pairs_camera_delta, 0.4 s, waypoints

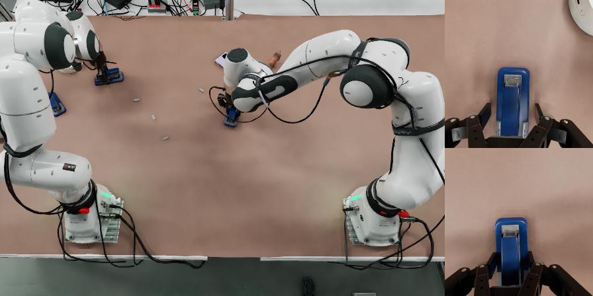R 50 -159 1294, 1 41 91, 96 26 -12, 55. L -539 -334 1392, 1 42 91, -25 -88 41, 73. Camera 1137, -1 -42 -91

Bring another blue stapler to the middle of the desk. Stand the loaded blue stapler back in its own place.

R: position x=-5 y=-2 z=+11 rotation rx=-0.5 ry=+0.1 rz=+0.3 grip=-40 | L: position x=-2 y=-14 z=-33 grip=+7
